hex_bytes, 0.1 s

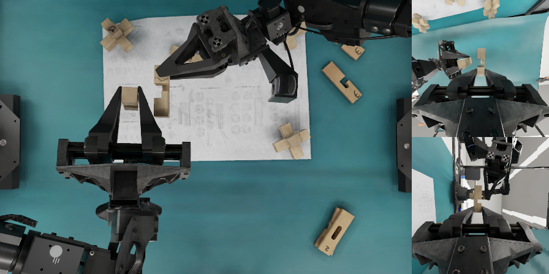R -53 466 100, -87 0 -50, -1 -100 1, 18. L -97 433 57, -2 30 95, -99 -15 2, 19. Camera 698, 0 100 2, 100 0 0

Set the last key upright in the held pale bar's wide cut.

800800800800800800FFF800800800800800800FFF
